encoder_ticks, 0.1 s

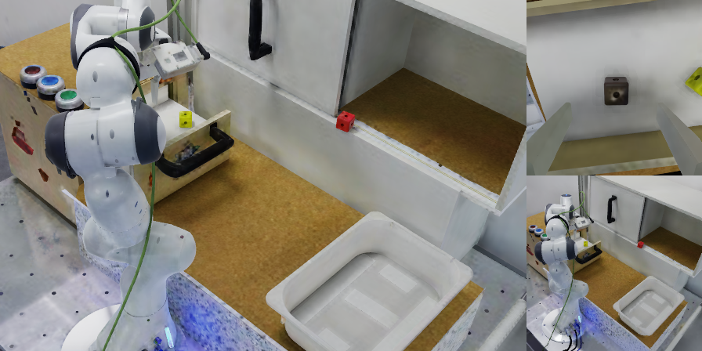R joints 29 -23 16 -124 6 101 6, 320 -285 221, 0 0 -100, -12 -99 0, 78. Camera -865 636 1242, 49 -59 -64, -74 -67 5
2383,1785,2229,633,2115,3193,2119,78

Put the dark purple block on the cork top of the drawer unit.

2384,1776,2224,614,2118,3203,2113,79
